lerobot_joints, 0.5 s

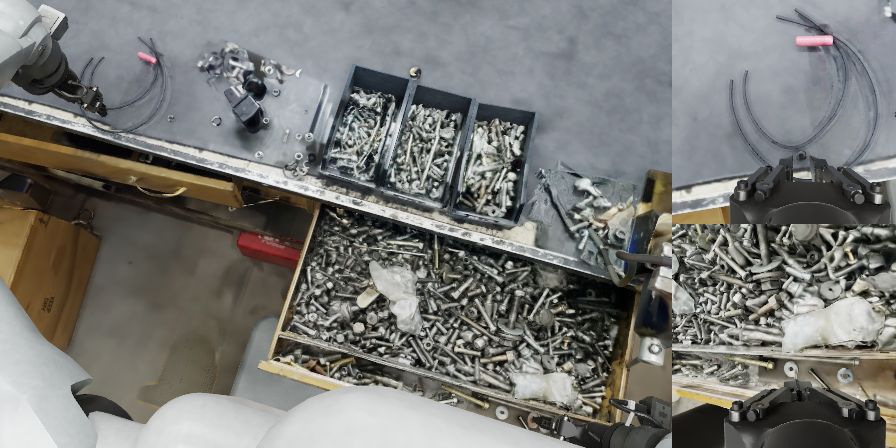R joints -37 1 -57 106 100 -21 -5, 189 -325 -93, 7 42 -91, 3 -91 -42, 2. L joints -44 -36 131 -57 -99 34 28, 484 580 21, 14 -2 -99, -18 -98 0, 20. Camera 105 16 1010, 28 8 -96, 29 -96 0
{"right_j1.pos": -36.9, "right_j2.pos": 0.7, "right_j3.pos": -57.3, "right_j4.pos": 106.3, "right_j5.pos": 99.7, "right_j6.pos": -20.6, "right_j7.pos": -5.0, "right_grip.pos": 2, "left_j1.pos": -43.7, "left_j2.pos": -35.7, "left_j3.pos": 131.5, "left_j4.pos": -57.4, "left_j5.pos": -98.6, "left_j6.pos": 33.9, "left_j7.pos": 27.8, "left_grip.pos": 23}

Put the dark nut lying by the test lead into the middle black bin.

{"right_j1.pos": -38.8, "right_j2.pos": 8.7, "right_j3.pos": -59.0, "right_j4.pos": 97.6, "right_j5.pos": 98.2, "right_j6.pos": -17.7, "right_j7.pos": -6.5, "right_grip.pos": 0, "left_j1.pos": -42.3, "left_j2.pos": -38.8, "left_j3.pos": 135.8, "left_j4.pos": -55.7, "left_j5.pos": -103.5, "left_j6.pos": 30.7, "left_j7.pos": 28.4, "left_grip.pos": 19}
